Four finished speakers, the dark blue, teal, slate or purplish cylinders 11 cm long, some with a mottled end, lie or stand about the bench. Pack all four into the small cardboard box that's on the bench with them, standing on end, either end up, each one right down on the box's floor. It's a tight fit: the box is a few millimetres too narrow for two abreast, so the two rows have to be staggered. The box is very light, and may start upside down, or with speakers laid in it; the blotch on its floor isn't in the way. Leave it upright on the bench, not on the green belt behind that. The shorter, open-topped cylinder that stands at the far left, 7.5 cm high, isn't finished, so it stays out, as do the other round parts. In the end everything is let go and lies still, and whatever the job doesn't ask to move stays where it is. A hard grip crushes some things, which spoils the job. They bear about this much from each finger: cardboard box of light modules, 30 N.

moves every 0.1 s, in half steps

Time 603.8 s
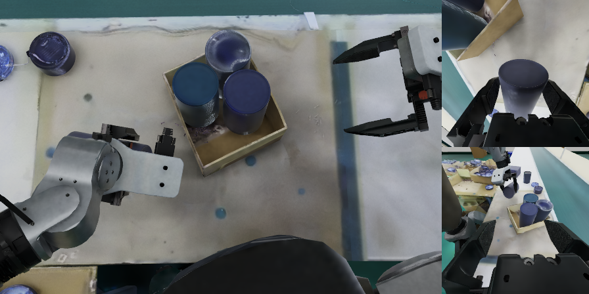C577 R534627300407537497495496600081e585614256 L463660282510598519480521404064e433605242

L510442508519474464490
L510442508517474464490
L510440508517472464490
L509440510517472464490
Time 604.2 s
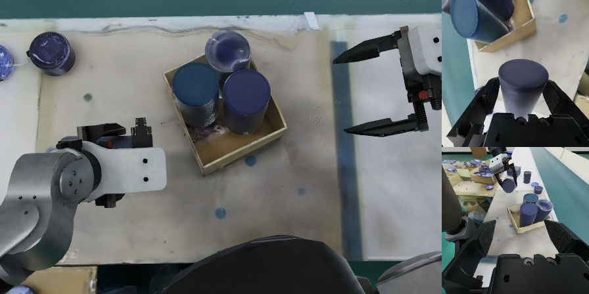C577 R534627300407537497495496600081e585614256 L464653282524592530503531405064e430604234

L507440509519472464490
L505440508519474464490
L508440507519474464490
L508438507519474464490
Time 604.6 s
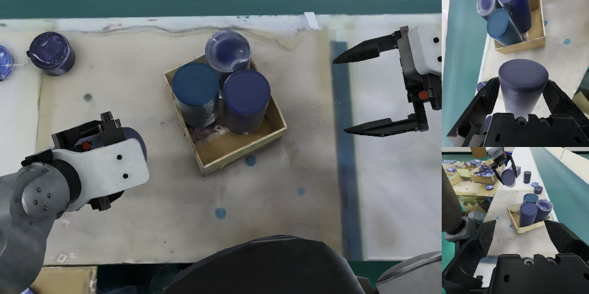C577 R534627300407537497495496600081e585614256 L464647282534584542523536410064e429603227

L510438508519474464490
L508438507519474464490
L510438508520474463490
L510446508516480467490
